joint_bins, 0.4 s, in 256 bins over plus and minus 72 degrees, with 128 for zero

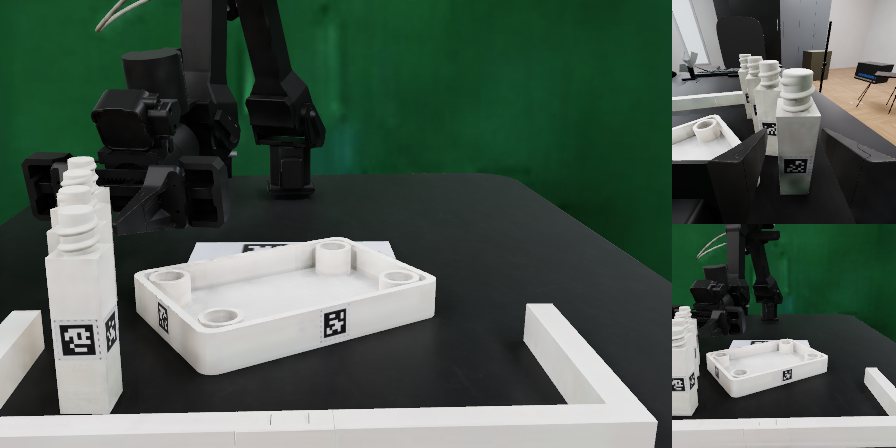R joints -31 115 30 74 -14 -2, 404 -192 69, 94 -28 -18, -29 -96 -1, 49. Camera 1009 -67 230, -96 13 -26, 13 99 1

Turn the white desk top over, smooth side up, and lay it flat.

128 127 126 129 128 128 137
